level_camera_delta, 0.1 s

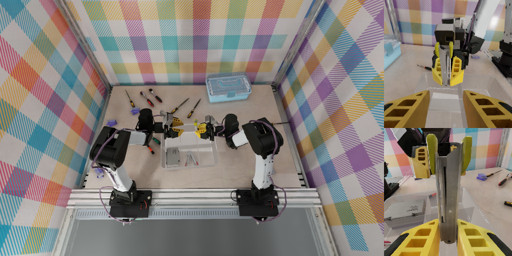R 24 832 476, -100 7 5, 5 8 100, 16. L -58 792 474, 99 9 6, 6 -9 -99, 38. Camera 950, 0 86 51, 100 1 0

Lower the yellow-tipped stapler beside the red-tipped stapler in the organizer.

R534518477488530464486 L421524478491483531501
